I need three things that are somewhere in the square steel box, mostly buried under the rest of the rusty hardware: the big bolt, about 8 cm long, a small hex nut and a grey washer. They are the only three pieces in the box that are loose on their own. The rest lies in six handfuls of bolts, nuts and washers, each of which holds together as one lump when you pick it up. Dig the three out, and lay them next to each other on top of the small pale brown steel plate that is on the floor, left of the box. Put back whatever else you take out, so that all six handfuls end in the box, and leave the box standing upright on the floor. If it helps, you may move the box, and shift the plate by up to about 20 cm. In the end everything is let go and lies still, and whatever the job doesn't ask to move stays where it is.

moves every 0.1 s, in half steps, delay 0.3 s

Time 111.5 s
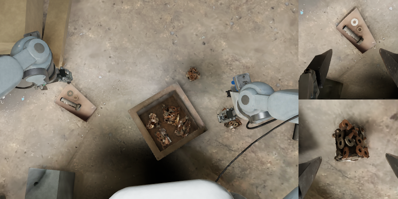C578 R570843310501600500597499523092e624699283 L427811331499600501597500526069e382686269

R504500504
R502500504
hold
hold
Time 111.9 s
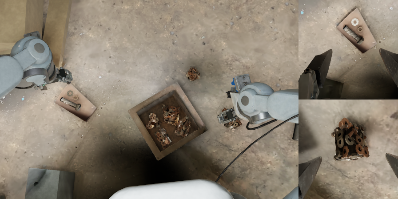C578 R571843310501600500597499524092e624699283 L427811331499600501597500526069e382686269

hold
hold
hold
R496518498500490502509
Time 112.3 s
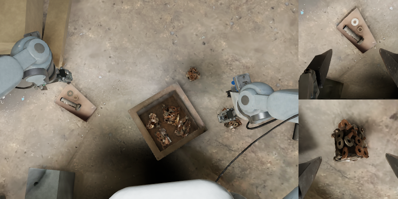C578 R571843310501600500597499523092e623699284 L427811331499600501597500526069e382686269

R490538495500480502509
R495552488498486500507
R501552486
R505546494
R504528496
R503522494
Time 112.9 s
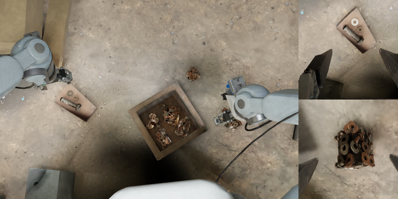C578 R569850310500600501595500532101e620702286 L427811331499600501597500526069e382686269

R502524496
R501524494e485510511
R503518494e487506511
R502516496
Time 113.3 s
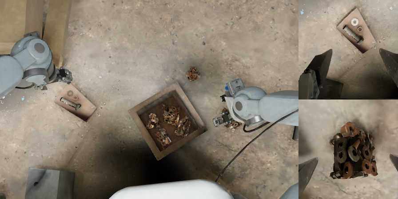C578 R569856310500600501595500532101e617706288 L427811331499600501597500526069e382686269

R502514500
R500516498
R501518494
R501512494500500500460
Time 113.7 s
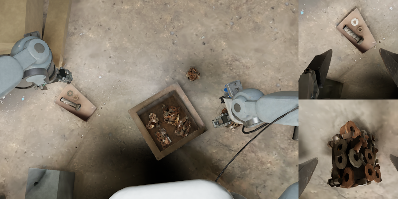C578 R569859311500600501595500532101e615708289 L427811331499600501597500526069e382686269

R503504494500500500460
R503502494498500500460
R503502494498500500460
R501502494498500500460
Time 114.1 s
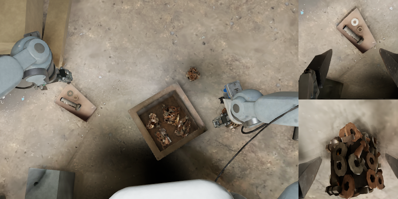C578 R569861310500600501595500532081e614709289 L427811331499600501597500526069e382686269

R501502494500498500460
R501502494500498500460
R501502494
R501502494
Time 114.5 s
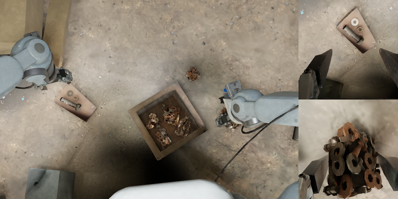C578 R569861311500600501595500532069e614709289 L427811331499600501597500526069e382686269

R501502494
R500502496
R500502496
R500502496
R500502496
R500502496
R500478496
R500452496
R497418506
R491398513
R481388510
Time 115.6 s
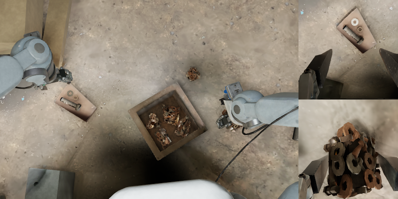C578 R570859308501600500595499532069e616707288 L427811331499600501597500526069e382686269

R473386510
R449416508
R431446504
R426462500
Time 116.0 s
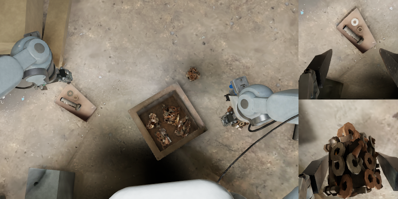C578 R570837308501600499595499532069e623696285 L427811331499600501597500526069e382686269

R425476504
R421490505
R418498499
R422500495
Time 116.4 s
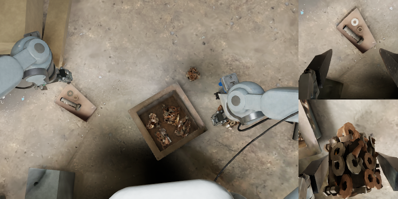C578 R559831307501600499595499532069e622694287 L427811331499600501597500526069e382686269

R424500497
R424500499
R424500499
R428500500
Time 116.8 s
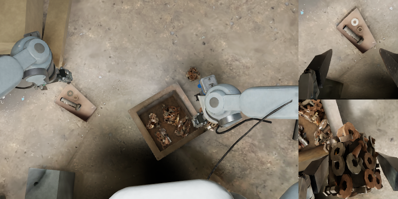C578 R544831305501600500595499532069e614698294 L427811331499600501597500526069e382686269

R436498502
R451498504
R461498505e478522504
R467498505e482522502
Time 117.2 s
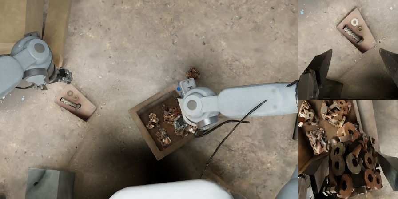C578 R530831304501600500595499532069e604704299 L427811331499600501597500526069e382686269

R468498503
R472496504
R477496506
R479496506
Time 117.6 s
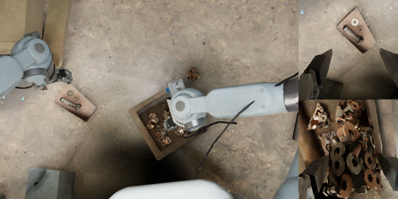C578 R522832303501600500595499533069e599708301 L427811331499600501597500526069e382686269

R479496506
R480496504
R482496504
R487496507
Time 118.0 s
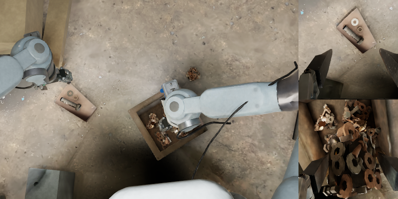C578 R519832303501600500595499533069e596709302 L427811331499600501597500526069e382686269

R493496507
R495496508
R495496508
R495496508
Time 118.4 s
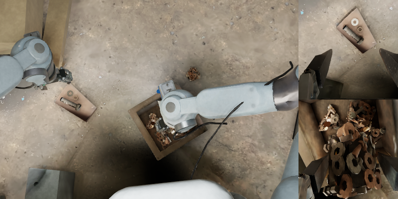C578 R517832302501600500595499533069e595710303 L427811331499600501597500526069e382686269

R495496506
R495496506
R496498504
R498498504
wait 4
